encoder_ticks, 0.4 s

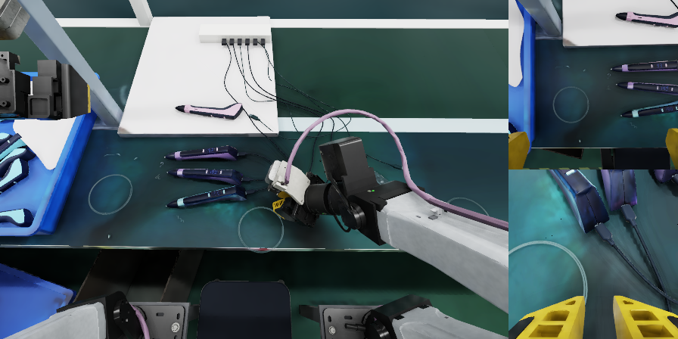R joints 20 79 29 -8 -31 -40, 240 -55 49, 24 63 -73, 93 -36 0, 20. L joints 14 77 97 -83 7 11, 274 280 312, 47 0 -88, 2 -100 1, 94. Camera 53 -3 563, 45 1 -89, 1 -100 0
2272,2948,2377,1952,1696,1592,20,2205,2923,3157,1100,2124,2174,94

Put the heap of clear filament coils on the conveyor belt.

2279,2950,2375,1959,1683,1595,18,2205,2923,3157,1100,2124,2174,94
